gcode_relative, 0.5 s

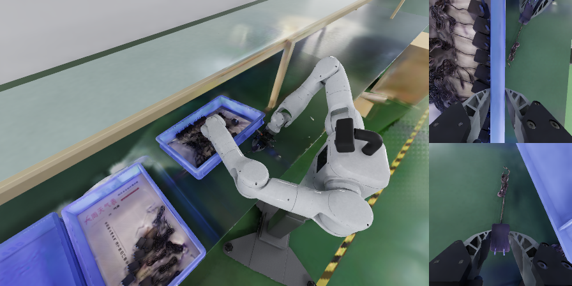R 332 -225 48, 35 33 -88, 82 -56 11, 33. L 505 -37 134, -11 -15 -98, -94 34 5, 23. Camera 286 514 999, 26 -55 -79, -91 -41 -1

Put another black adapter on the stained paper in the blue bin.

T1 G91 G1 X-0.9 Y0.8 Z5.5 A-0.9 B-0.8 C9.4 S0.0
T2 G91 G1 X0.0 Y0.0 Z0.0 A0.0 B0.0 C0.0 S0.0
